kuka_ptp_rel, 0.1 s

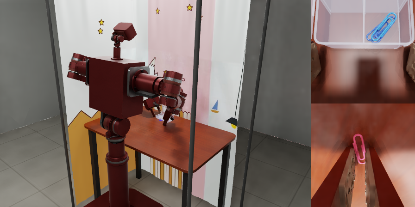R joints 164 -114 9 24 82 -73 -70, 456 2 16, -12 27 -95, -91 -42 0, 7. L joints 19 100 -65 -22 -50 78 81, 559 161 21, -2 -53 -85, -100 9 -3, 64. Camera -1024 -1142 861, 72 60 -34, 64 -77 0

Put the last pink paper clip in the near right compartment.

R: PTP_REL {A1 0.16, A2 0.35, A3 0.10, A4 0.92, A5 -0.10, A6 -0.29, A7 0.61}
R: GRIP(6.1)
L: GRIP(51.2)
